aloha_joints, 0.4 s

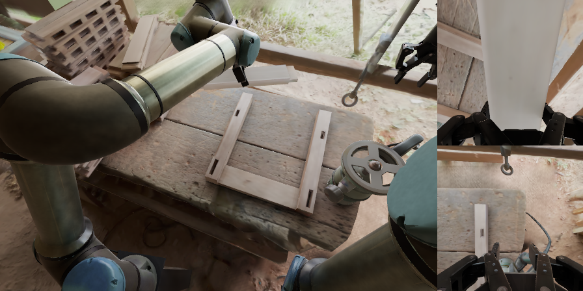R joints 65 -76 76 -89 -90 170, 592 -426 325, 0 0 -100, -23 -97 0, 50. L joints 64 -60 73 -115 -107 53, 695 28 222, 5 -34 -94, 99 17 -1, 78. Camera 78 -7 763, 50 14 -86, 15 -99 -7
[1.115, -1.039, 1.271, -2.011, -1.863, 0.927, 0.89, 1.138, -1.335, 1.327, -1.560, -1.566, 2.963, 0.57]

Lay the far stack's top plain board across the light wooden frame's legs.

[0.992, -0.896, 1.190, -1.998, -1.900, 1.185, 0.43, 1.138, -1.335, 1.327, -1.560, -1.566, 2.963, 0.57]
